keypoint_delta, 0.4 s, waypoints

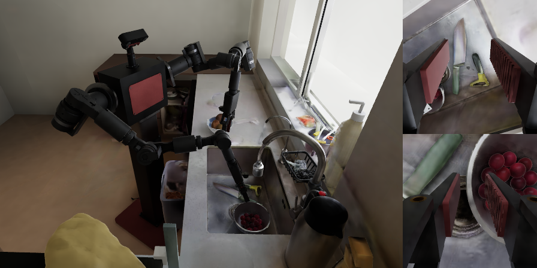R 224 951 827, 38 90 -20, 7 -24 -97, 25. L 126 702 1048, -10 99 -6, 49 10 87, 42. Camera 824, 0 57 82, 100 0 0

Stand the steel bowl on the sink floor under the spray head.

R500489501499503508500499491 L500500500502500504498499496
